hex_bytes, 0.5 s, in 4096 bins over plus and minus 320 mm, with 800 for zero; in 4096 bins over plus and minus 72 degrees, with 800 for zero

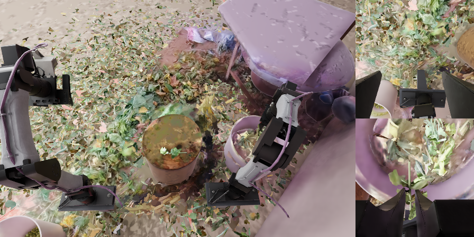R 404 829 429, 8 99 13, 86 0 -51, 13. L -422 617 422, -3 87 49, 100 1 6, 87. Camera 1218, 1 86 50, 100 -2 0

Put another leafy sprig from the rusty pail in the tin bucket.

7FE8128007FC802818EF4800800800800800800000
